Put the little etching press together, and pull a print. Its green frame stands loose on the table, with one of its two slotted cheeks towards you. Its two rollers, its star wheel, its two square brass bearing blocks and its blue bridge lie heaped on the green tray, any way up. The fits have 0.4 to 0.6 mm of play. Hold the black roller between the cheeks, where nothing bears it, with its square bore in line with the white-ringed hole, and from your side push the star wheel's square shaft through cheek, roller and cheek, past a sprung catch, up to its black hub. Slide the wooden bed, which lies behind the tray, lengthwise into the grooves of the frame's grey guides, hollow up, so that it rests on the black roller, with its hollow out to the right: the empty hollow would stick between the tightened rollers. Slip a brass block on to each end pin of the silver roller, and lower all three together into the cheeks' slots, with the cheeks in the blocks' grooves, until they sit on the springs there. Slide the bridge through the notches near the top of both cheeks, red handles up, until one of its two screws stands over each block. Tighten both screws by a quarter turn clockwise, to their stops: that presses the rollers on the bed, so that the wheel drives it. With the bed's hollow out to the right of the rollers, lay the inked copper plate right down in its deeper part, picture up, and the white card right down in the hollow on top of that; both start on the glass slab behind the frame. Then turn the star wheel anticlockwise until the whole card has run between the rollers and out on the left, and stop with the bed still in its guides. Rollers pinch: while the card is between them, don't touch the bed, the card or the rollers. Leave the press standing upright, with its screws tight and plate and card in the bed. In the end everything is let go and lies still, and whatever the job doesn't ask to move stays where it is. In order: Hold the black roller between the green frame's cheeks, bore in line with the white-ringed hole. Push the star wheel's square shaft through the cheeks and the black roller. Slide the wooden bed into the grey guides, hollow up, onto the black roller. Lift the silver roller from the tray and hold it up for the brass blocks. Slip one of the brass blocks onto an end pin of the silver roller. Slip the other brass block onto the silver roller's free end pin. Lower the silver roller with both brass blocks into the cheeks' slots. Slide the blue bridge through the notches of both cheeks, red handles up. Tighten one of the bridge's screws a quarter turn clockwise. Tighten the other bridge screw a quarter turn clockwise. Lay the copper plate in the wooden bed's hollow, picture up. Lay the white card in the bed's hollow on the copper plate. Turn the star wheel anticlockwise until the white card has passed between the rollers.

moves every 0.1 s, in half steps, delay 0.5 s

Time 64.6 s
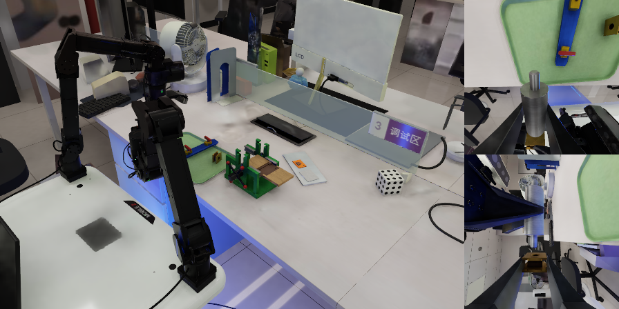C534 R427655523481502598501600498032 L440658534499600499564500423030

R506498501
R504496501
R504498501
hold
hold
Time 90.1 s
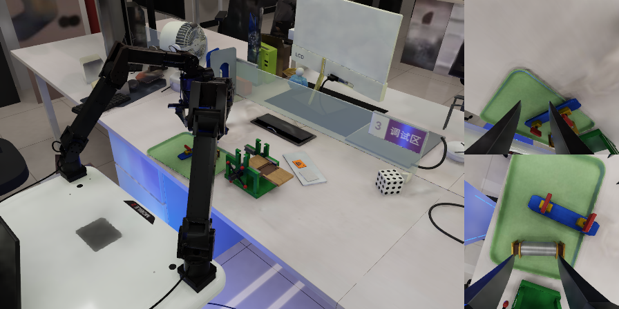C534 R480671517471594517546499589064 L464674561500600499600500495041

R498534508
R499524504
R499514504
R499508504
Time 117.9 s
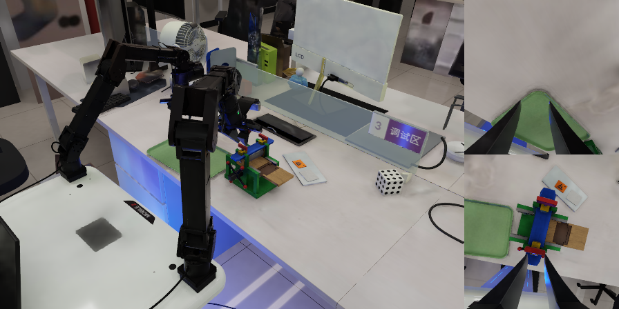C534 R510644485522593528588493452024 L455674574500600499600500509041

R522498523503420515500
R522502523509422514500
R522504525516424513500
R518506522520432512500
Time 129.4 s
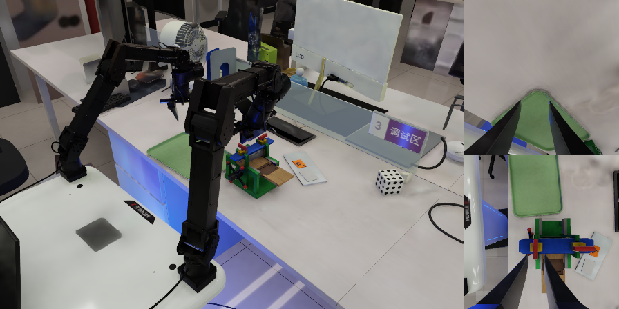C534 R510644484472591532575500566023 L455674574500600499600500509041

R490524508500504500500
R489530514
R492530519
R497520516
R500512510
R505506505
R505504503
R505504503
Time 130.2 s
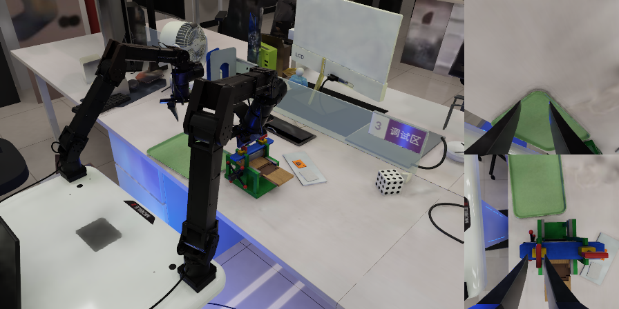C534 R507649485471590532576501565023 L455674574500600499600500509041

R504504503
R504504503500502498477
R504504501500502498477
R502502500500502498489
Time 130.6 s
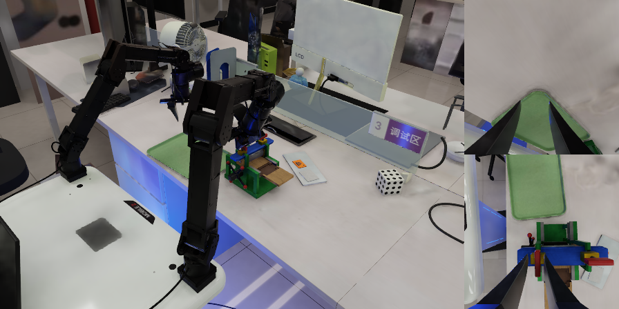C534 R507650486472590532576501565023 L455674574500600499600500509041

R500502498498500500493
R500502498498500500493
R500502498498500500493
hold
R500500498498504500493
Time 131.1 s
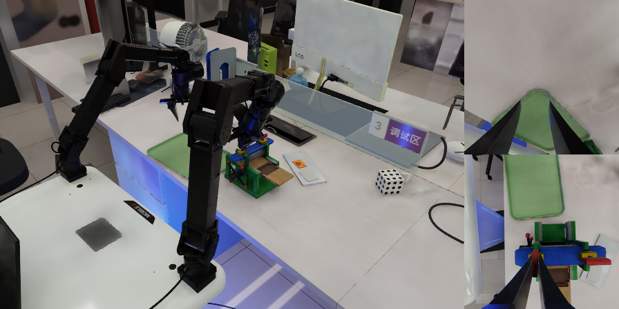C534 R508650486473590533577499564008 L455674574500600499600500509041

R500500498498522500493
R500502500500540502493
R502500500500560502493
R502500500500570502493
R502500500500576502493
R502500498499576504493
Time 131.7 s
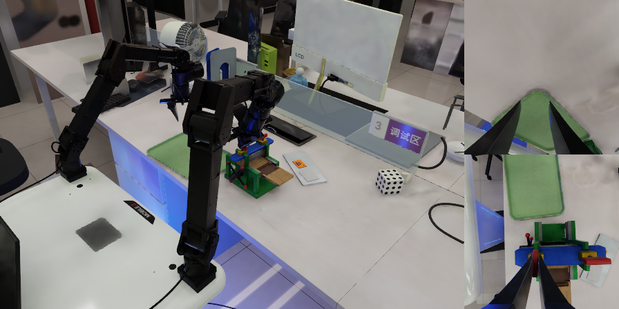C534 R508650486475591534579499561008 L455674574500600499600500509041

R502500498499576504493
R502500498501578504493
R502502498501578504493
R502500498501578504493
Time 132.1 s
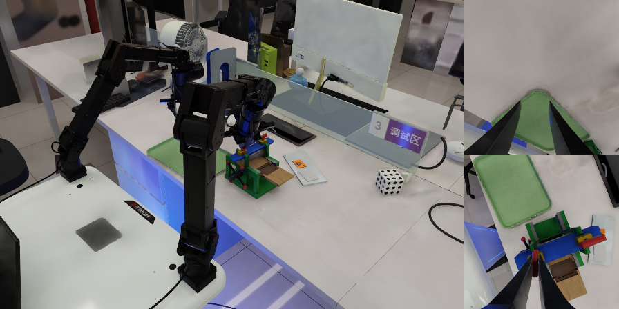C534 R508650487490590542597499525008 L455674574500600499600500509041

R503500496501578504493
R501502496501578504493
R501502496501572504493
R499502496503566505493
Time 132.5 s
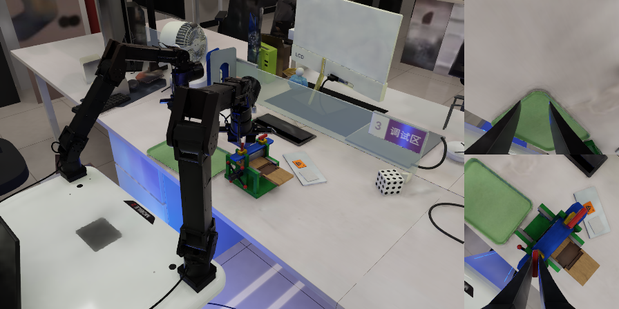C534 R508650487510590541598499479008 L455674574500600499600500509041

R498502498503548505493
R496502497501534504493
R496502499501518504493
R496502497501512504493
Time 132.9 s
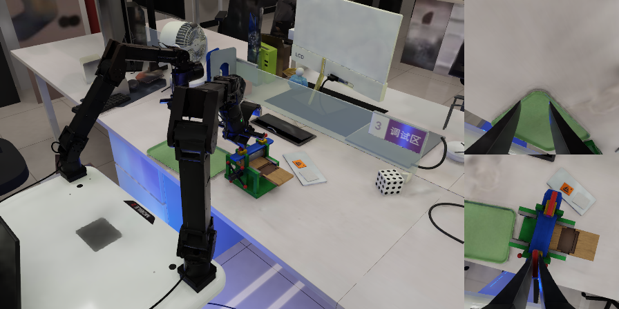C534 R509650487528590533578499437008 L455674574500600499600500509041

R496502499501508504493
R496502499501508504493
R496502499501506504492
R496502499503506505492
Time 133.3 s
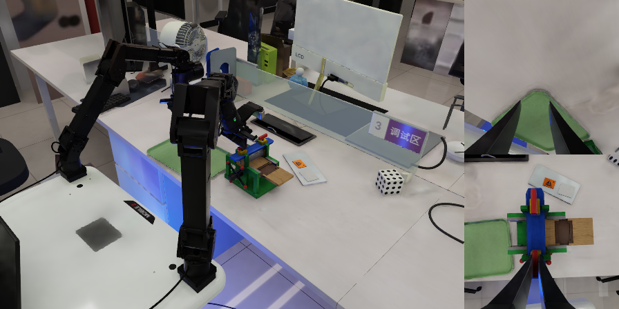C534 R509650486534590526563499422008 L455674574500600499600500509041

R496502499501506504492
hold
hold
hold
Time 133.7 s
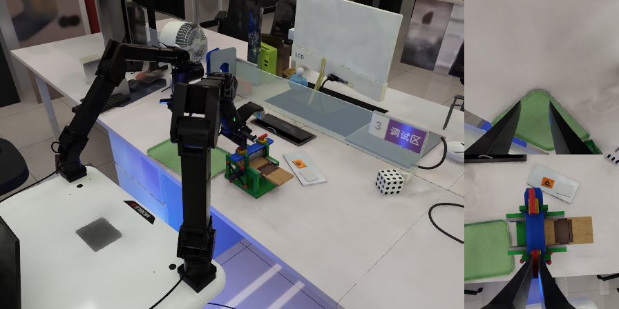C534 R509650486534590526562499421008 L455674574500600499600500509041

hold
R500500498500500500516
R500500498500500500516
R500500500498496498512
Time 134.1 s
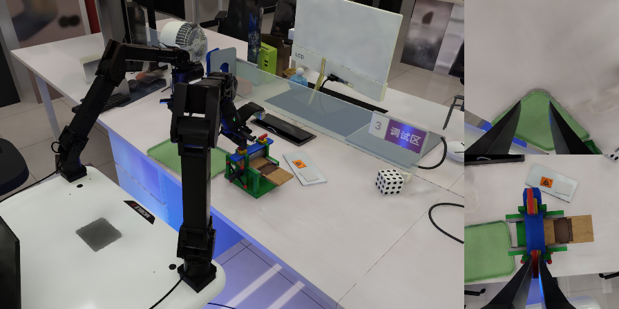C534 R509650486534591526560500420009 L455674574500600499600500509041

R507494505501494494500
R509494506501496494500
R509494506503496495500
R505496503
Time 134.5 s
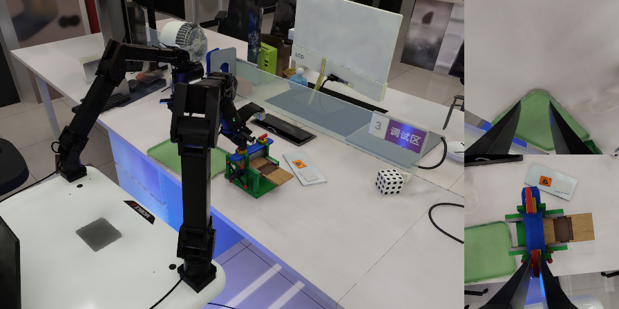C534 R508651485531592524558502419022 L455674574500600499600500509041

R502496502
R500494498
R497472495
R493450493500502500500
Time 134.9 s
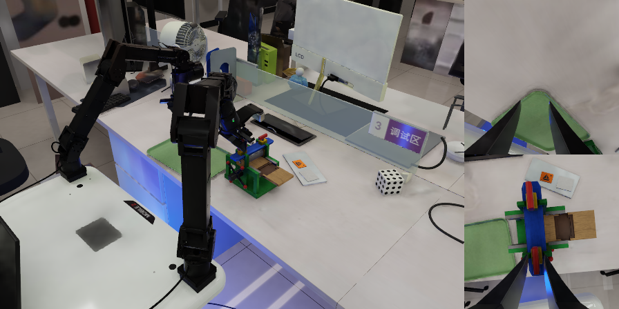C534 R508651486532591525560501420023 L455674574500600499600500509041

R521440508500506500537
R548446524498510500537
R589472546496516501524
R607492558495518503505
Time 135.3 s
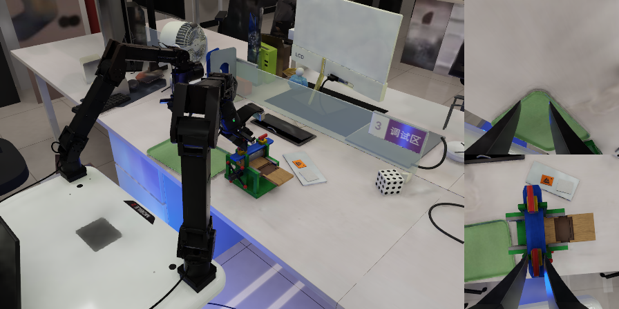C534 R509649486533591526560501420023 L455674574500600499600500509041

R612532563497518504500
R604560563497516504500
R591588563499514504500
R586600560502512502500
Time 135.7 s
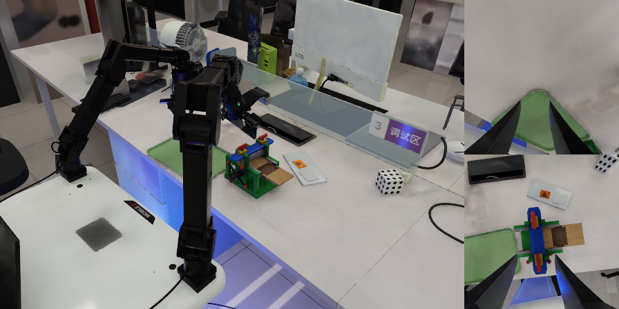C534 R517638492536590525555502416060 L455674574500600499600500509041

R573600553504510501500
R562596547504510501500
R546578538504506501500
R535566529504504501500
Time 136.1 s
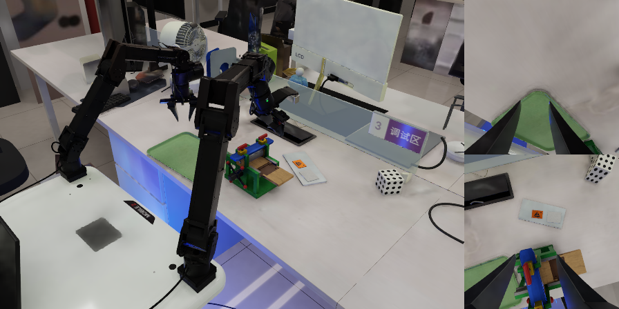C534 R539648504538591518544499410060 L455674574500600499600500509041

R522544521
R513530515
R504514509
R501504506
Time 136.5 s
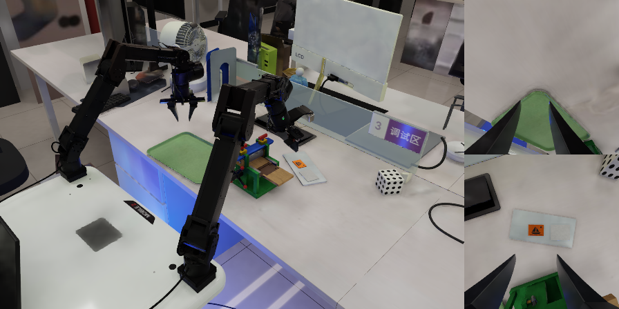C534 R551668511539591515538499407060 L455674574500600499600500509041

R497504504
R497504504
R495504503
R496504501
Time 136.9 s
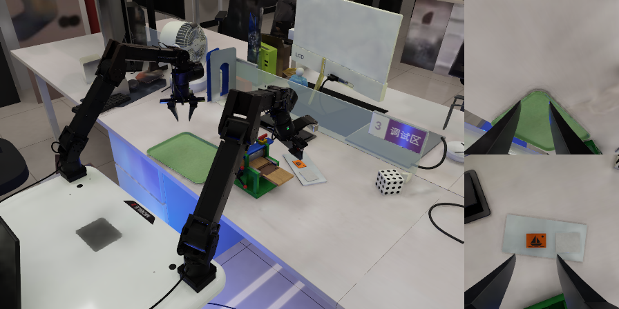C534 R555674513539591515536500407060 L455675574500600499600500509041

R498502502
hold
hold
hold
R507512504
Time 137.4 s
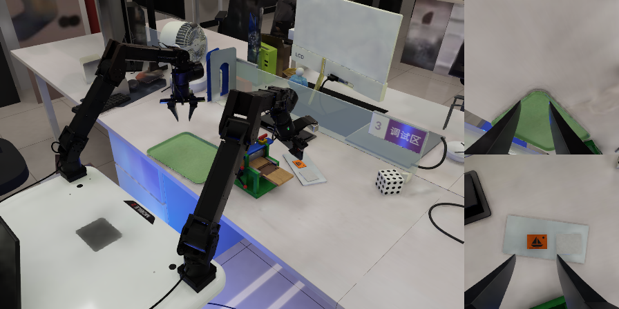C534 R555674514539591516537500407060 L455675574500600499600500509041

R515526505
R521540508
R525546509
R519536508
R511524508
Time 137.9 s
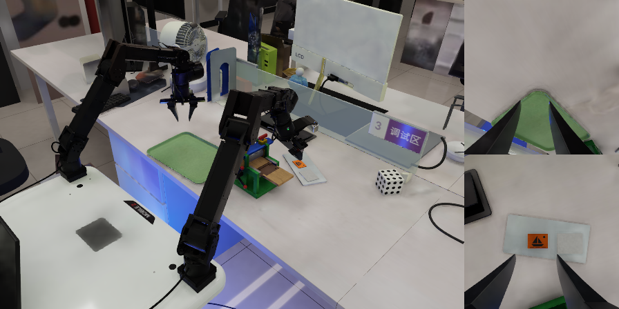C534 R555676514538591516537501407060 L455675574500600499600500509041

R505516507
R505518505
R504514503
R502512500
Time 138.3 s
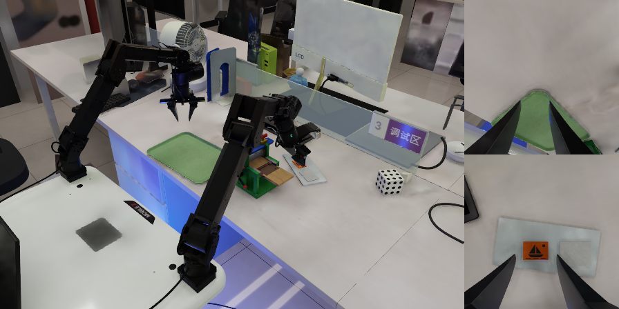C534 R559683515538591515537500407060 L455675574500600499600500509041

R500508498
R500508498
R498508498
R498508498
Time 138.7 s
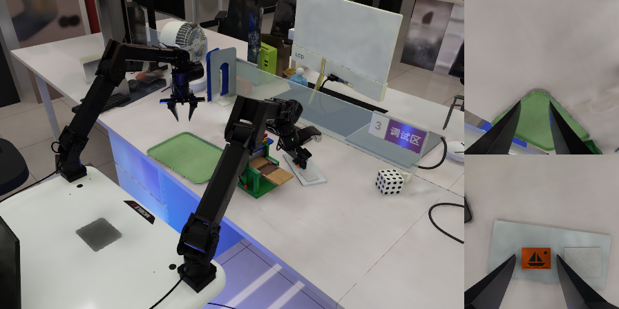C534 R560685516539591516537501407060 L455675574500600499600500509041

R498508498
R500508498
R498508498500500500460
R498506498500500500460
R496506499500498502460
R494506499499498504460
R494506499499498504460
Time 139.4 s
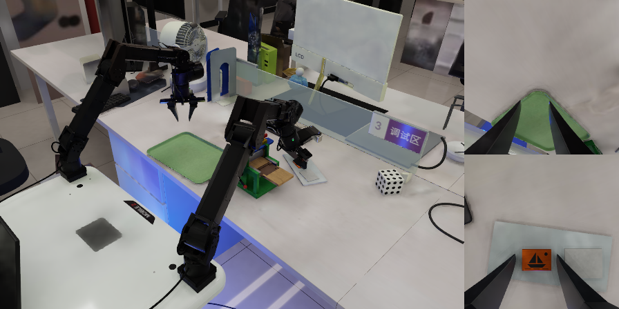C534 R560685516539591517537501407060 L455675574500600499600500509041

R494504499499498504460
R494498499
R494492499
R495470497
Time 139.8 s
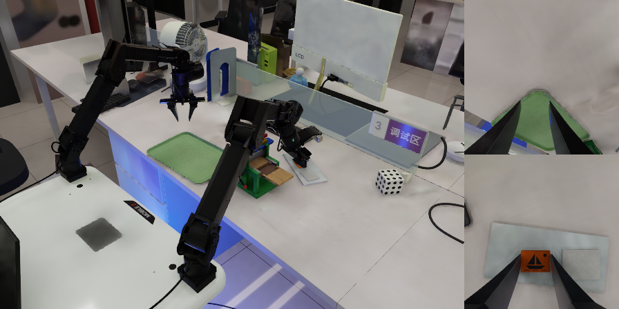C534 R561685516541590517536501407043 L455675574500600499600500509041

R496448497
R502442500
R509442504502502492490
R509454504502502492490
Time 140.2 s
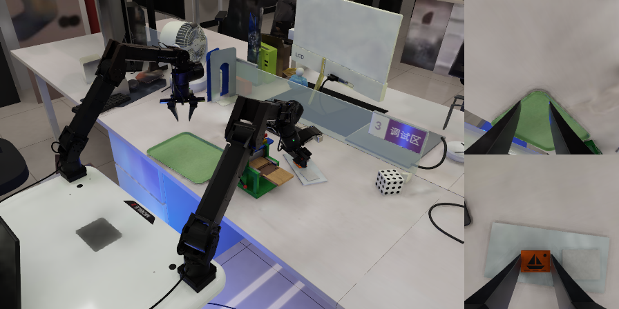C534 R561685516539590517537501407043 L455675574500600499600500509041

R509464504504502491490
R509474504504502493490
R511474504504502491490
R513470507504504491490
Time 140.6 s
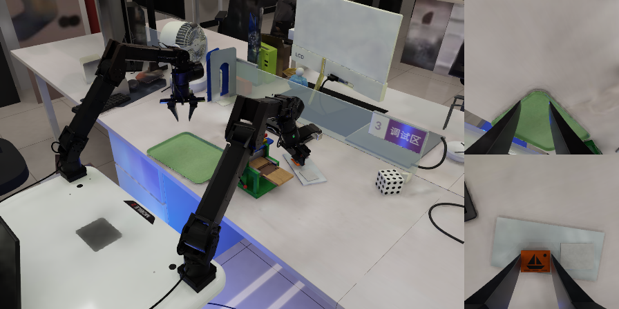C534 R558681515535593515538501408043 L455675574500600499600500509041

R513470507504504491490
R511474506504502491490
R506486501
R504492501
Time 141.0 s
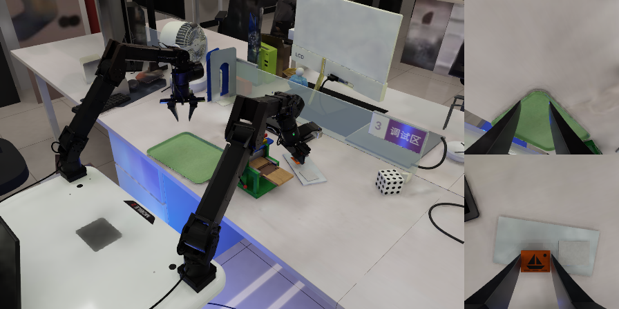C534 R558681515534593515538501408043 L455675574500600499600500509041

R502496500
hold
hold
R496490497498494502490
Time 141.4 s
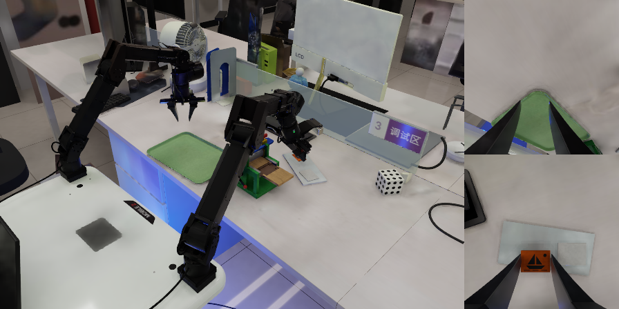C534 R559677515538591516538501407043 L455675574500600499600500509041

R493480493495490503490
R484456480489472506490
R473436470482456509490
R463424460478438510490
R454424452475428513490
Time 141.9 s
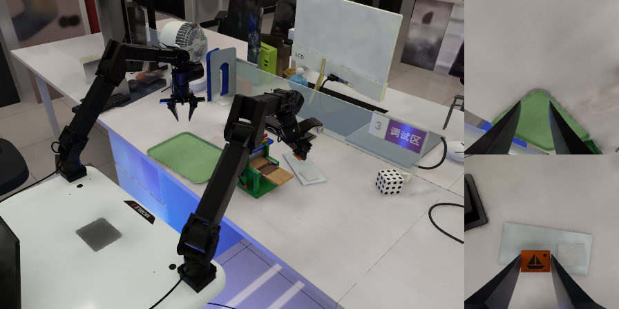C534 R560677515538591516538500407043 L455675574500600499600500509041

R447434447476418516490
R446440442478414518490
R444452442484408517490
R442464442486406518490
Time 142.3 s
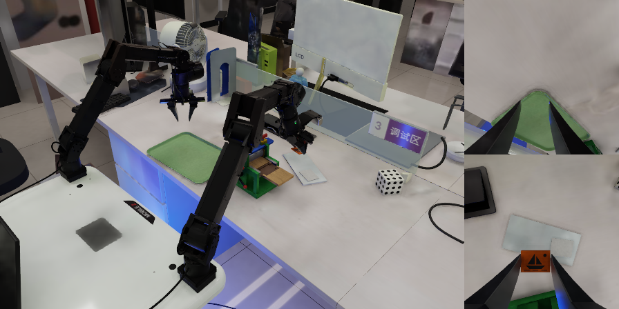C534 R556666511532593516558494418043 L455675574500600499600500509041

R438480443494402519490
R436494442498402520490
R436510442506402520490
R440522445513402519490
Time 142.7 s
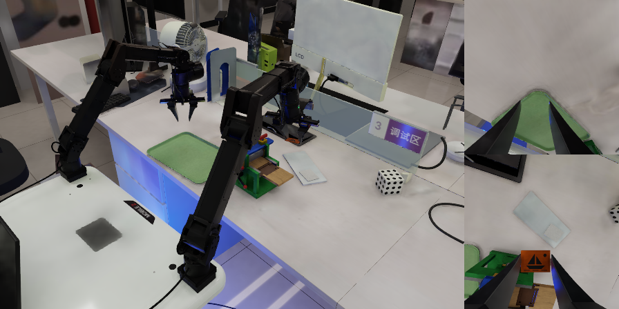C534 R548652501515597517590493457043 L455675574500600499600500509041

R444532454519412518490
R450540464521420516490
R460544476520442514490
R468548487518458510490
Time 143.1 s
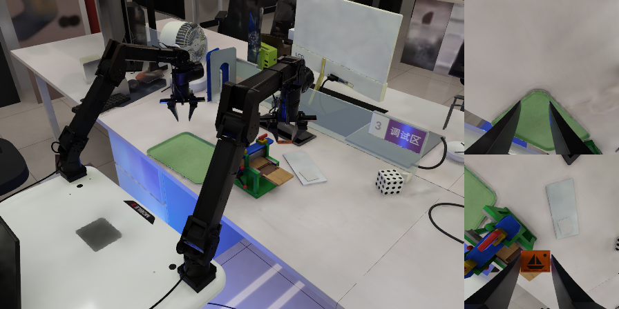C534 R538649489495598518599503514043 L455675574500600499600500509041

R478540500513476509490
R486530507509488506490
R490514508505496505490
R491508504503498507490
